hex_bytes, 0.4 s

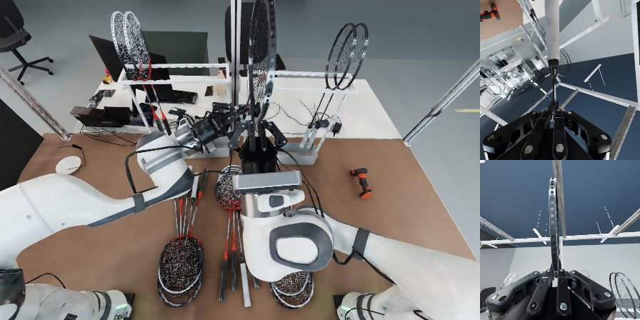R 42 306 355, -7 -56 83, 100 -1 8, 11. L 26 448 514, 86 -26 43, -51 -49 71, 8. Camera 1116, 2 81 58, 100 -3 0

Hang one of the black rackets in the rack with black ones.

95E8F79317C08047E0FFF7FA7F65AA8008008009BC
